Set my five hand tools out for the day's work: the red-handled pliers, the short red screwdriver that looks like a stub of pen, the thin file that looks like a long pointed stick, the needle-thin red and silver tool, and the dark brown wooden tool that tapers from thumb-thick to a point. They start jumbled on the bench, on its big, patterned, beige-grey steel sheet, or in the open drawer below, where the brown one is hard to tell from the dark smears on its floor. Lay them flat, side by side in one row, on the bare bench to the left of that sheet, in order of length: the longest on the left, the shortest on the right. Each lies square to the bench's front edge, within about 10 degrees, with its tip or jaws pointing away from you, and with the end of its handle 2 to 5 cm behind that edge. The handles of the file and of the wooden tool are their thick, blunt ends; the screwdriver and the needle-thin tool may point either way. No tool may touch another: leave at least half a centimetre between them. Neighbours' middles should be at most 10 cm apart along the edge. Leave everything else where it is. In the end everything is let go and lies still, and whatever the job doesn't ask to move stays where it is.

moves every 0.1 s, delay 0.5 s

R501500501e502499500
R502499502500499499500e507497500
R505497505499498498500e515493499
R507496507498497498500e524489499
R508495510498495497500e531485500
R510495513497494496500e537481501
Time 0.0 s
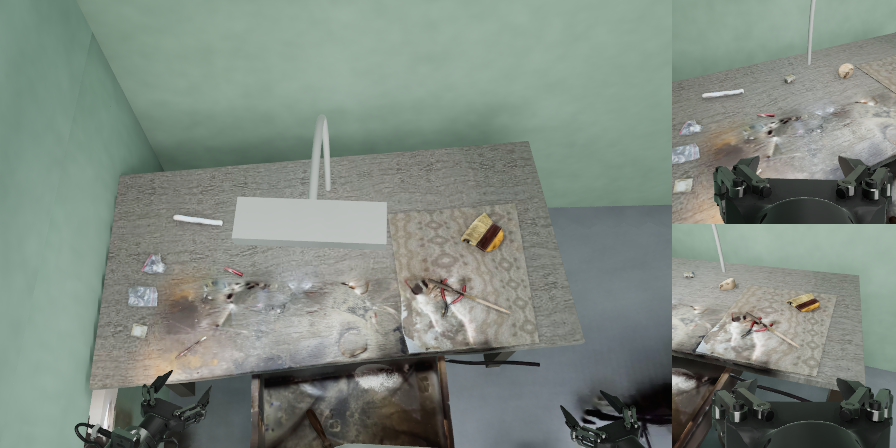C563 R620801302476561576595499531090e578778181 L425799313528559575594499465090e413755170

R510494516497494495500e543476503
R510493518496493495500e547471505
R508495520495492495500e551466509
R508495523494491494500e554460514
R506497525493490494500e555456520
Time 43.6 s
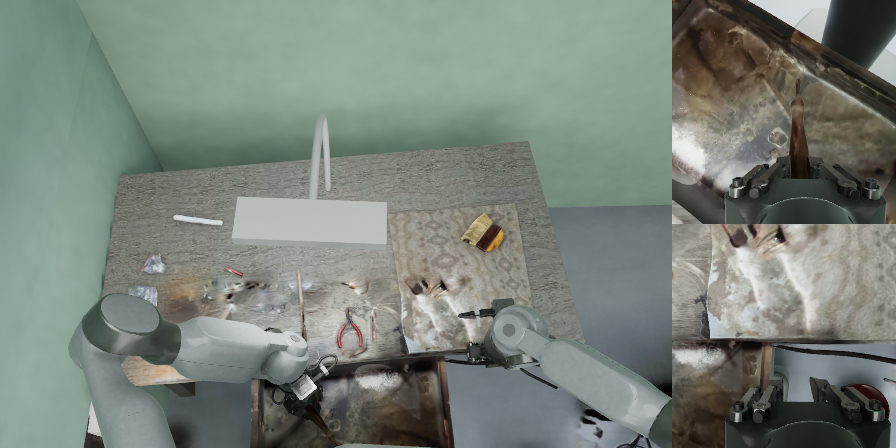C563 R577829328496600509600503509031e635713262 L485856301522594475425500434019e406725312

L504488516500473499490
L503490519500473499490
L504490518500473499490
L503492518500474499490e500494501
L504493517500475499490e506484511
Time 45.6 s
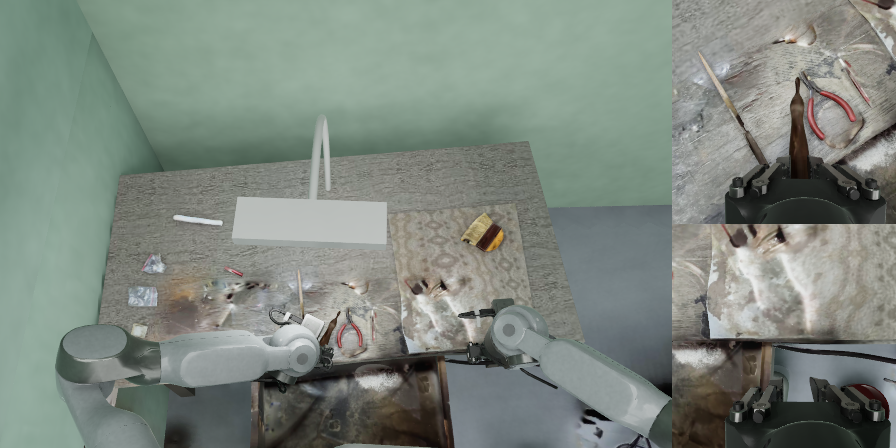C563 R577829328496600509600503509031e635713262 L489842340514594531591500459020e398737304

L499514503500491500490e509515497
L498513501500495501490
L499510501
L499505501500500500518
L498502500500500500518
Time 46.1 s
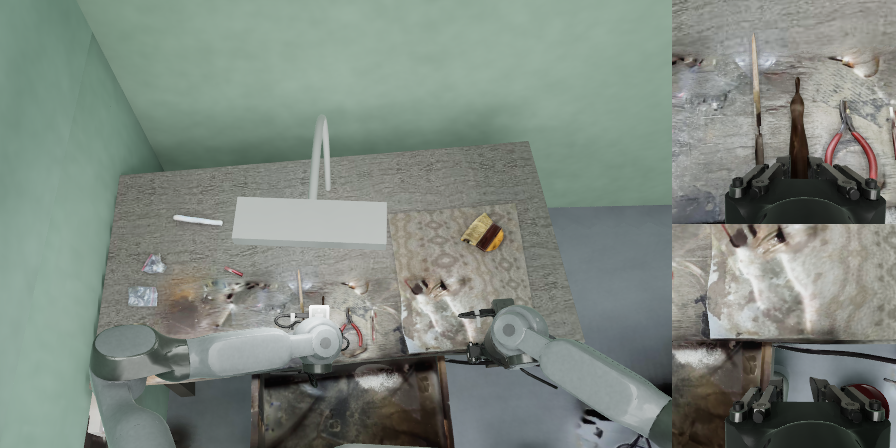C563 R577829328496600509600503509031e635713262 L490847348499594534600500503020e406746306

L498501500500500500516
L498501500500500500505
hold
hold
hold
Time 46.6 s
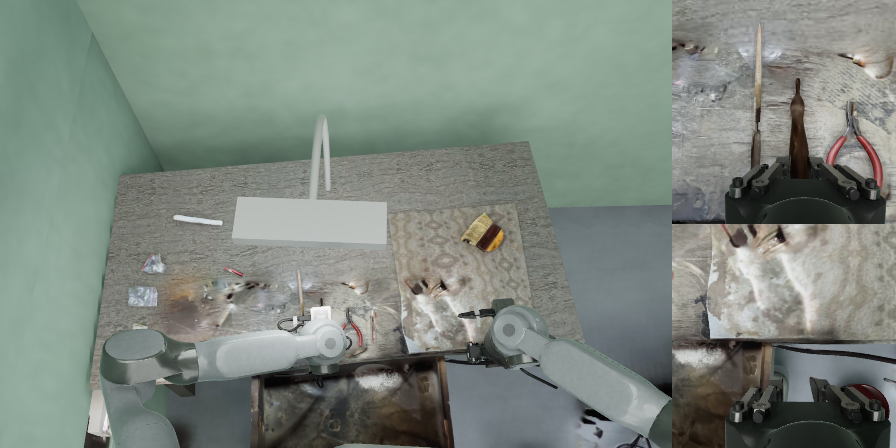C563 R577829328496600509600503509031e635713262 L490851348497594534600500509026e409750305

hold
L500488500
L500476500
L489466512500490500500
L476465521500480500500
L462476534501474500500
L454489539501472500500
L447499541500470501500
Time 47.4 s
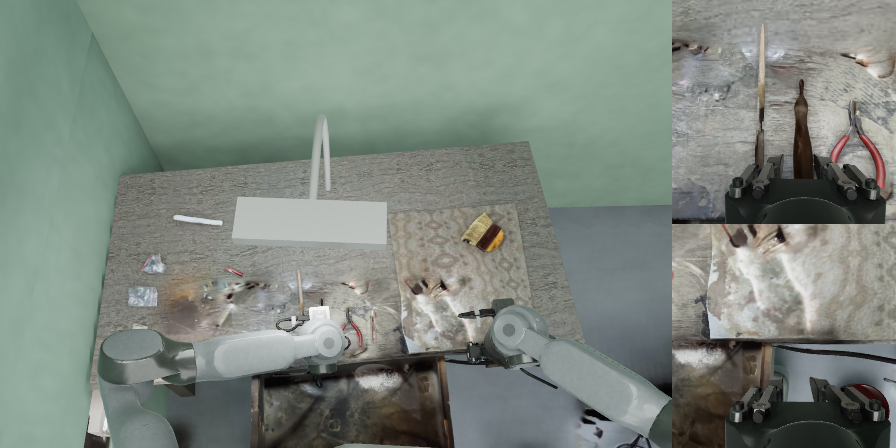C563 R577829328496600509600503509031e635713262 L490849348497594534600500509036e408749305

L447501542500470500500
L447503542500470500500e502494504
L446504541500470501500e506494507
L450502540501472501496
L453502537500473501500
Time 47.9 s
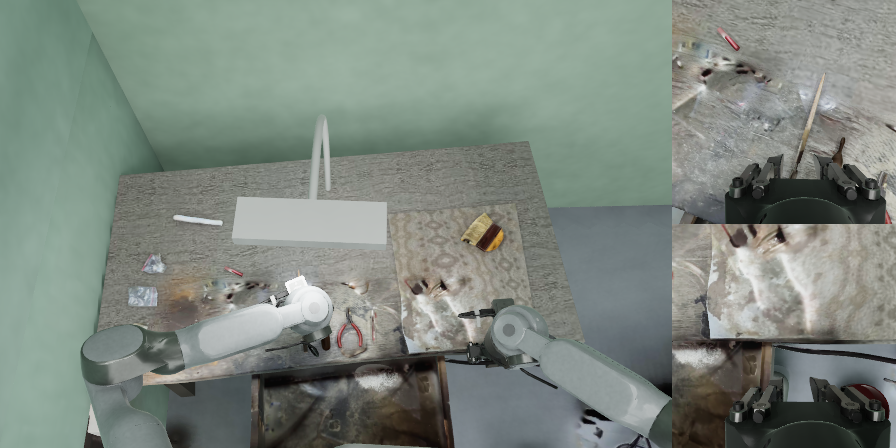C563 R577829328496600509600503509031e635713262 L474838360485594530589500545036e404745305

L463500528500479500500
L474499521500485500500
L488499510500493500500
L497499504
hold
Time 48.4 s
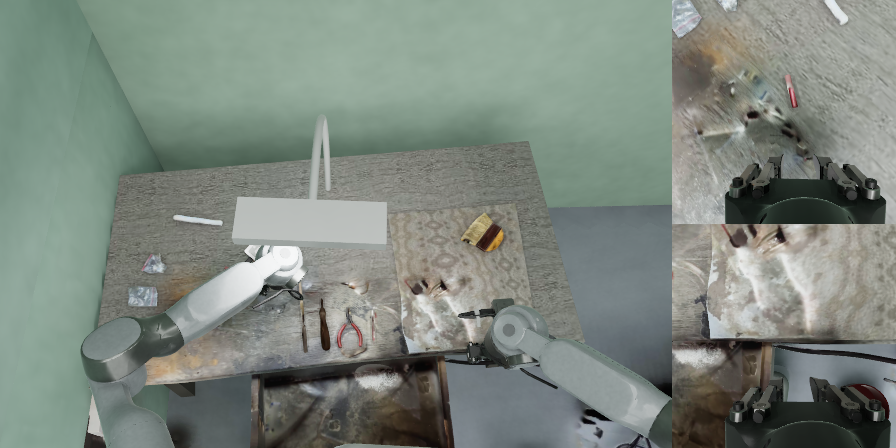C563 R577829328496600509600503509031e635713262 L450840380472594519557500582035e406744306

hold
L494504503
L487508506
L477515509500498500500
L472519511
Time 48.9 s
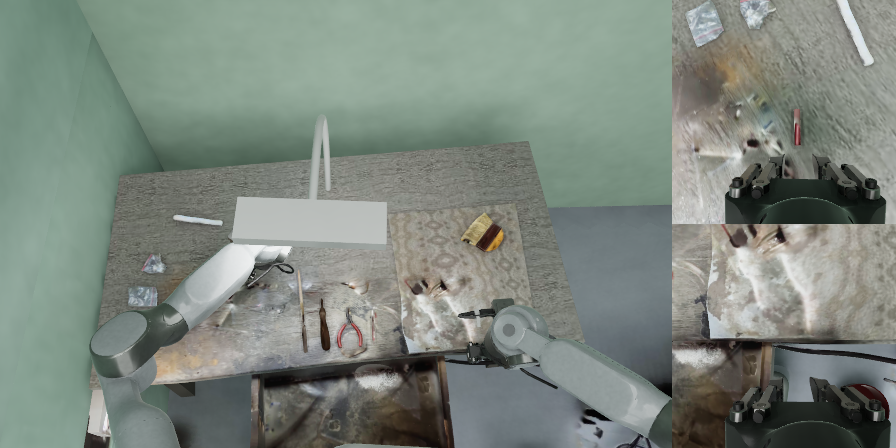C563 R577829328496600509600503509031e635713262 L441840387469594514542500591033e409744308

L480514507
L489513503
L496516503
L496516500
L497513499
L500508500500499500483
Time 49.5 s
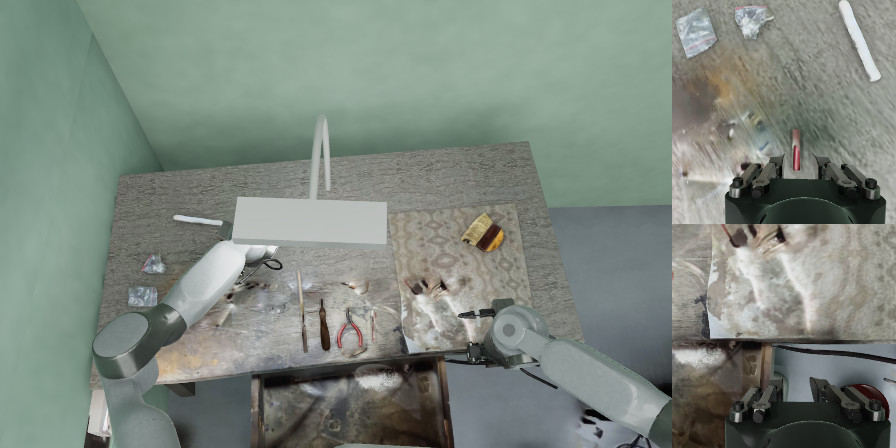C563 R577829328496600509600503509031e635713262 L433845391468594514541500591033e410745308

L501506499500499500483
L500503500500500500472
L500502500500500500481e502505498
L500501500500500500490e502505498
L502501499499500500492
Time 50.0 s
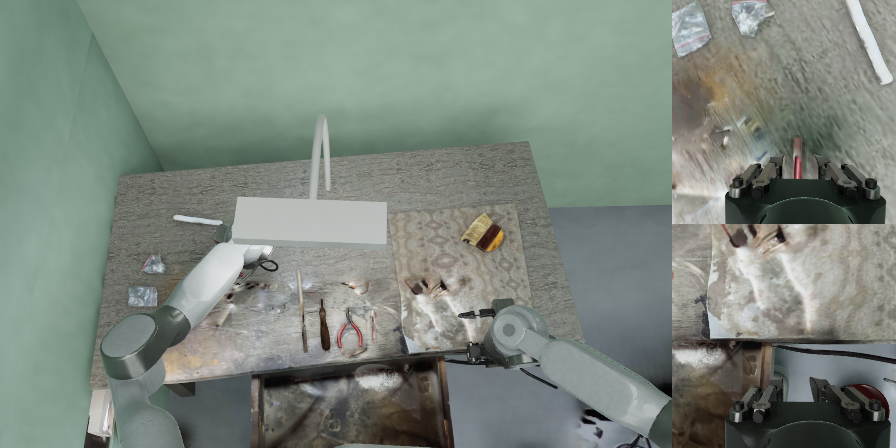C563 R577829328496600509600503509031e635713262 L430852392469594514541500591031e412748308

L501500499499500500492
L501500499500500500492
L501494499
L500488499
L500476500
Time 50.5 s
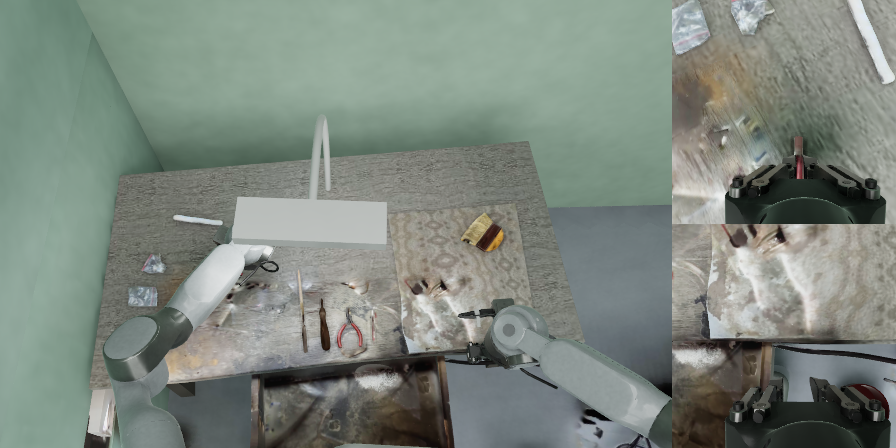C563 R577829328496600509600503509031e635713262 L430853392468594514540500592008e412749307

L501468501
L503477502
L503491502
hold
hold
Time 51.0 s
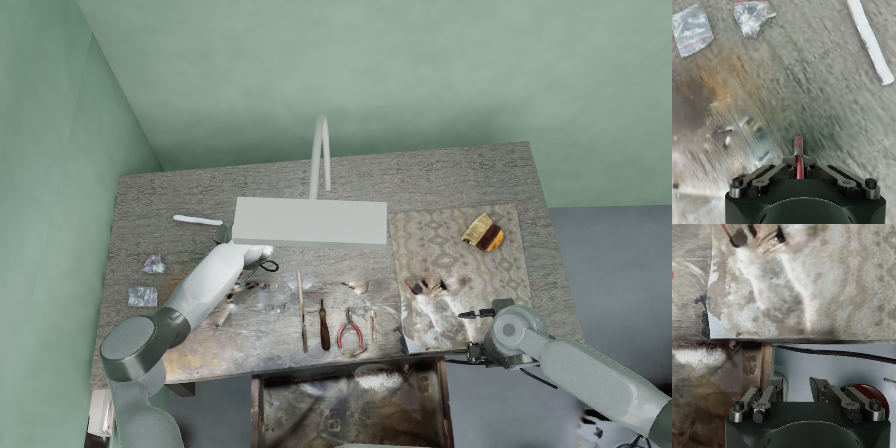C563 R577829328496600509600503509031e635713262 L430850392468594514540501591008e411748307

hold
L512496495500503500492
L523493491500507499492
L542490485501513499492
L553488480502517499492
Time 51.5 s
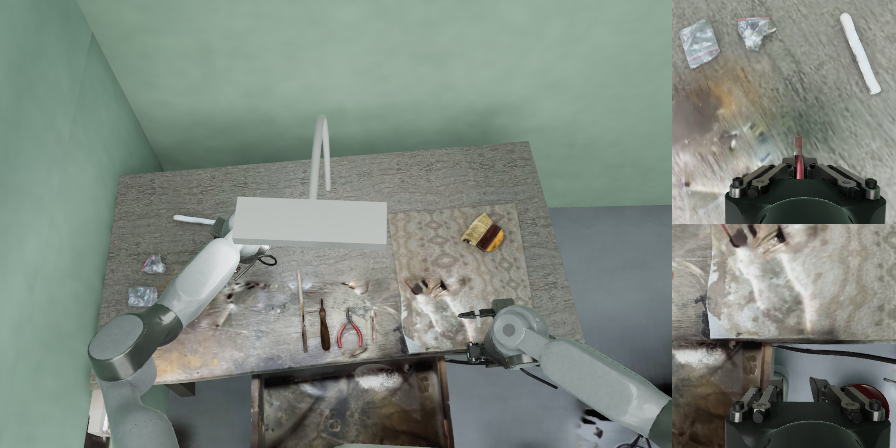C563 R577829328496600509600503509031e635713262 L430843392468594514541500591008e408745307

L563490476503519498492
L564492475503519498492
L563495473502520498492
L565497473501520498492
L565498474502520498492
L565499474502520497492
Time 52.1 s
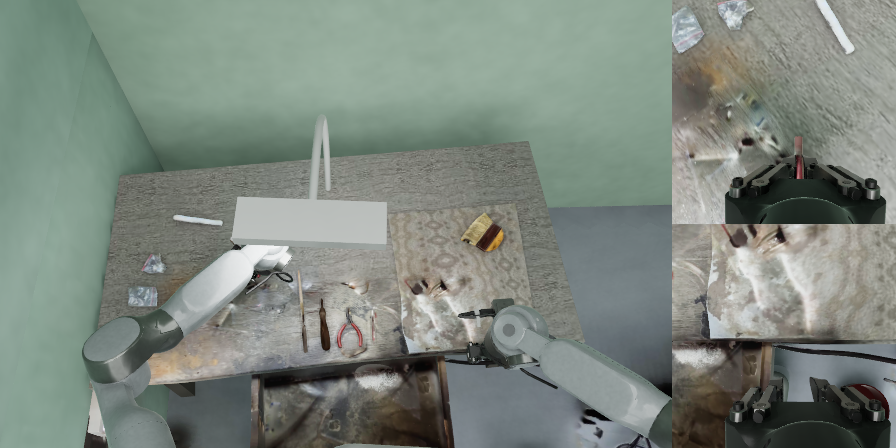C563 R577829328496600509600503509031e635713262 L447839386473594521556498583008e406745306

L564502473501519497492
L563503474501519498492
L563504474501519498492
L562506474501519497492
L561509474501519497492
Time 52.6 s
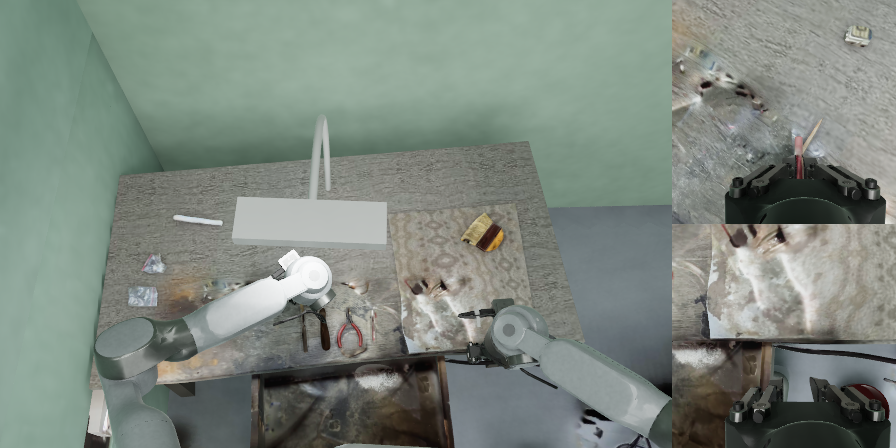C563 R577829328496600509600503509031e635713262 L478836373485594532580493559008e410746307

L560512474501519497492
L554518477501517498492
L545524481500516498492
L526526489500510499492
L508524497500505500492e508516492
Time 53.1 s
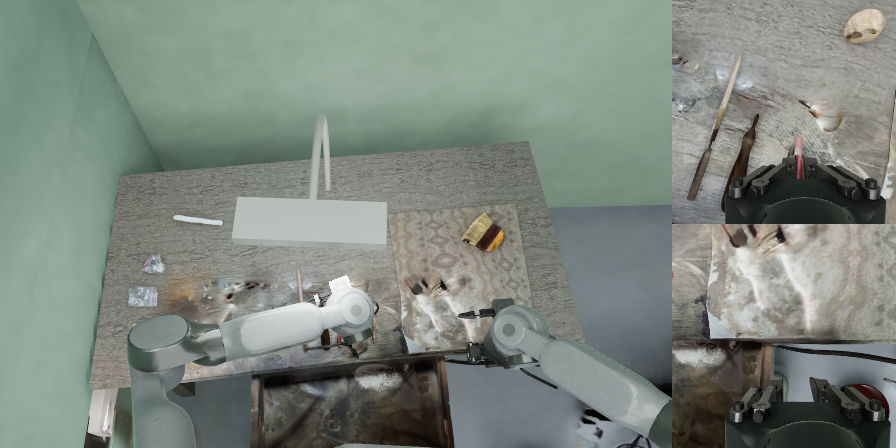C563 R577829328496600509600503509031e635713262 L509838360501593536595488530008e422750311

L501518500e503514491
L501512499
L502503501500500500517
L501498500500500500517
L501497500501500500515
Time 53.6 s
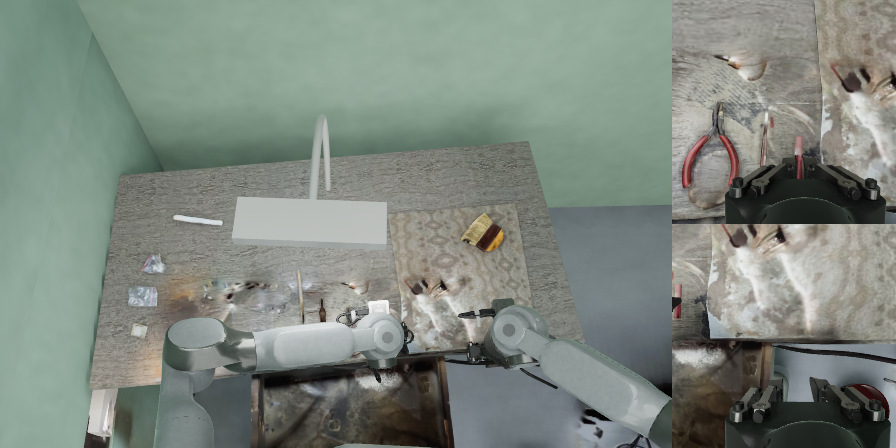C563 R577829328496600509600503509031e635713262 L531848350514593535599484504008e434755311

L501498501
hold
hold
hold
L500491501
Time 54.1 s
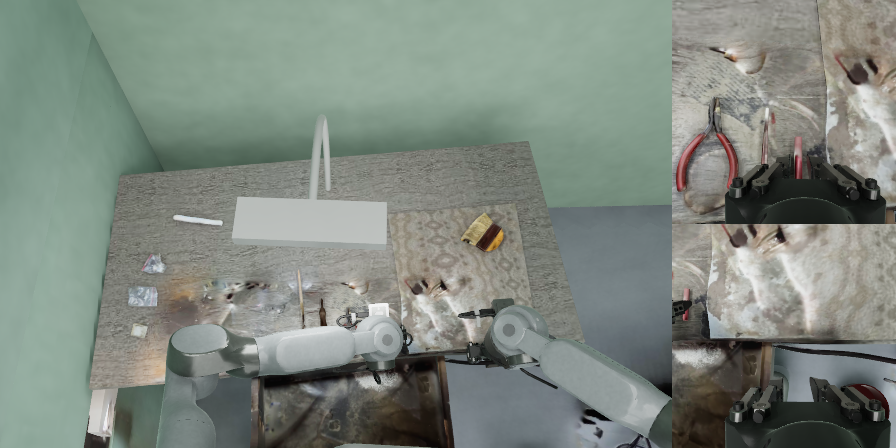C563 R577829328496600509600503509031e635713262 L531852350514593535599484503022e434758309

L500482500
L499470490500500499506
L497464480500500499506
L496463466500501499511
L495464457500501499508
L495470457499501499511
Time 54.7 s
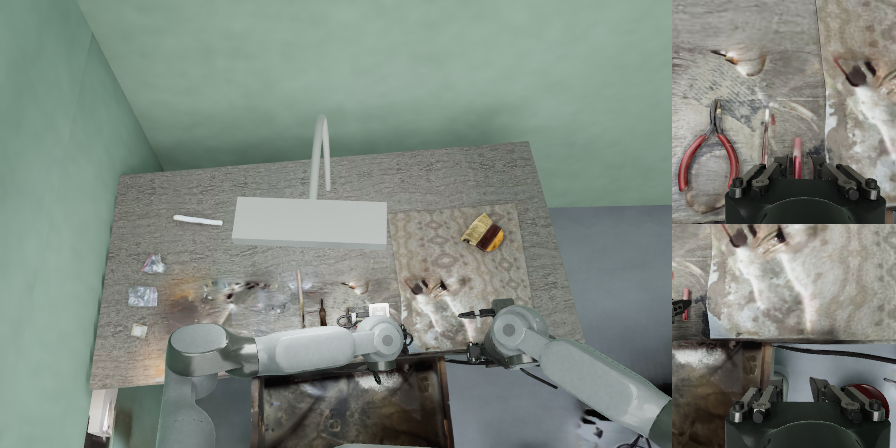C563 R577829328496600509600503509031e635713262 L530849350513593535599485503024e433757309

L496473461499501499507
L497479473500501499507
L499484480
L499492491e498487507
L501496497e500488507
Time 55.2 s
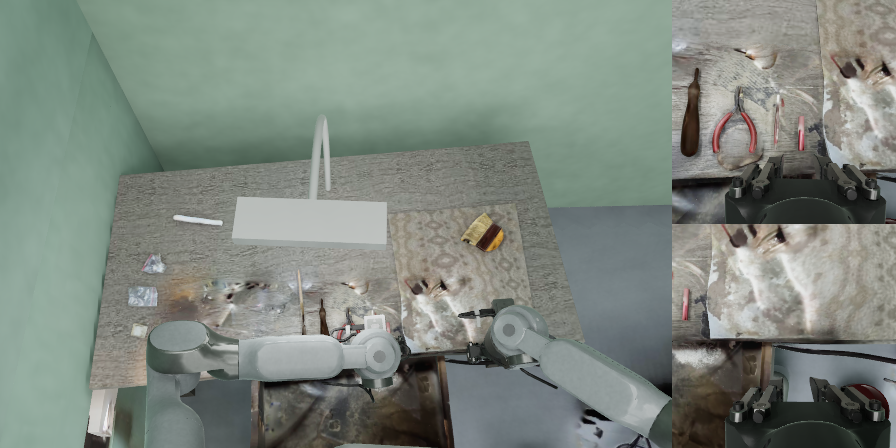C563 R577829328496600509600503509031e635713262 L526834337513593536599485504037e427753310

hold
hold
hold
hold
hold
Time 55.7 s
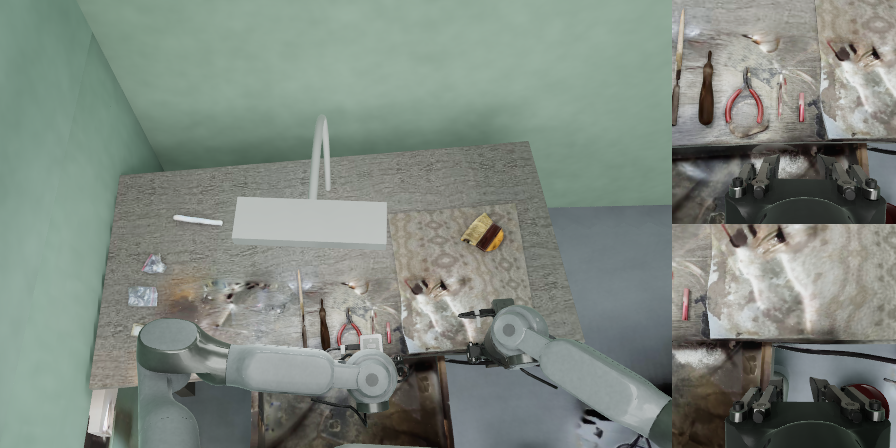C563 R577829328496600509600503509031e635713262 L525826327514593535599484504044e423751311

hold
hold
hold
hold
hold
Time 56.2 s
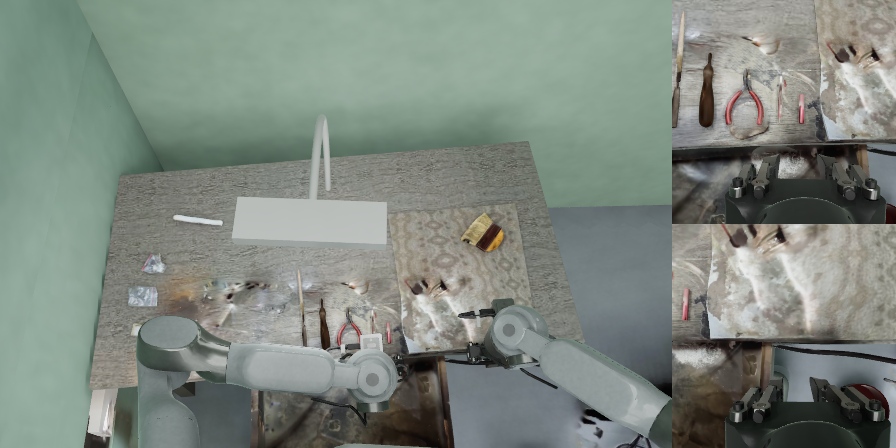C563 R577829328496600509600503509031e635713262 L525826327514593535599484503044e424750311

hold
hold
hold
hold
hold
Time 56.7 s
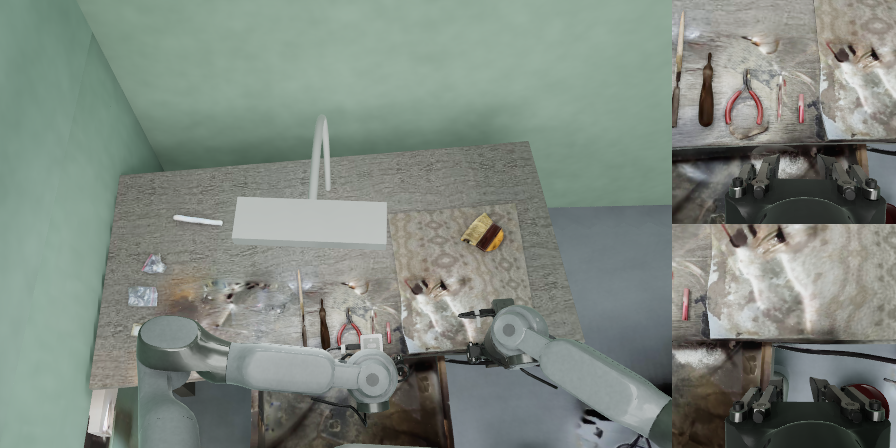C563 R577829328496600509600503509031e635713262 L525826327514593535599484503044e424750311

hold
hold
hold
hold
hold
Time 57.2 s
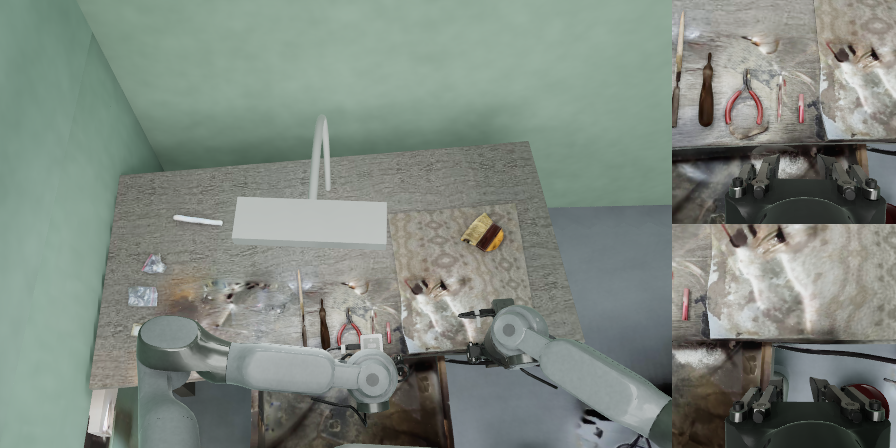C563 R577829328496600509600503509031e635713262 L525826327514593535599484503044e424750311

done
